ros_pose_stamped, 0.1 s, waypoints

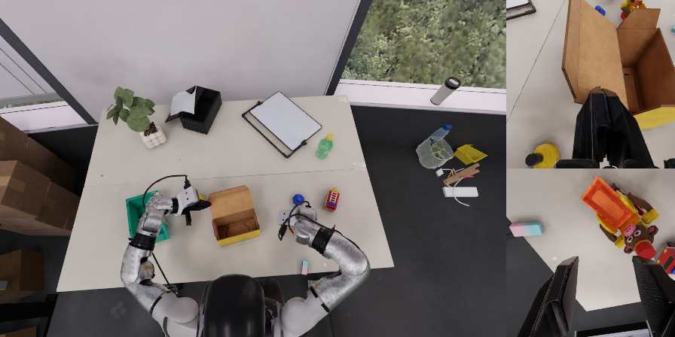R 260 -217 126, 2 -18 -98, 97 -25 6, 44. L 333 115 173, 18 -79 -59, -97 -24 2, 0. Camera 69 -32 1002, 43 -1 -90, -2 -100 0
right_pose: {position: {x: 0.2595, y: -0.2175, z: 0.1262}, orientation: {x: 0.788, y: 0.609, z: -0.050, w: 0.078}}
right_gripper: {position: 0.0437}
left_pose: {position: {x: 0.3328, y: 0.1147, z: 0.1734}, orientation: {x: 0.704, y: -0.546, z: 0.352, w: 0.286}}
left_gripper: {position: 0.0000}

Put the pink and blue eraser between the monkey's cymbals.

right_pose: {position: {x: 0.2517, y: -0.2126, z: 0.1217}, orientation: {x: 0.743, y: 0.661, z: -0.055, w: 0.089}}
right_gripper: {position: 0.0445}
left_pose: {position: {x: 0.3325, y: 0.1142, z: 0.1735}, orientation: {x: 0.703, y: -0.547, z: 0.352, w: 0.289}}
